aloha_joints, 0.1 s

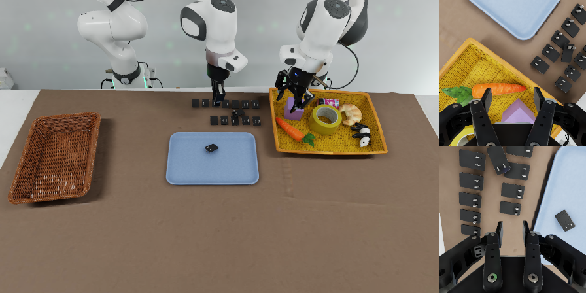R joints 4 -13 50 -134 6 128 -48, 284 -26 115, 6 -4 -100, 99 16 5, 32. L joints -15 -33 -18 -150 -22 124 40, 342 211 154, 2 -17 -98, -80 -59 8, 63. Camera 1033 -45 868, -58 3 -81, 2 100 2
[-0.259, -0.570, -0.315, -2.624, -0.383, 2.166, 0.693, 0.72, 0.068, -0.227, 0.869, -2.346, 0.099, 2.230, -0.843, 0.37]

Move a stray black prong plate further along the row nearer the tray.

[-0.259, -0.570, -0.315, -2.624, -0.383, 2.166, 0.693, 0.71, 0.074, -0.057, 0.948, -2.267, -0.043, 2.265, -0.854, 0.37]
